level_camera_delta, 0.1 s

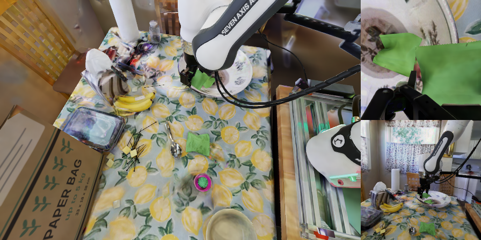R 61 525 456, 8 99 8, -62 12 -77, 80. Camera 638, 0 89 45, 100 -1 0

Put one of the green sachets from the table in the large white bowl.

R509511544503483494460
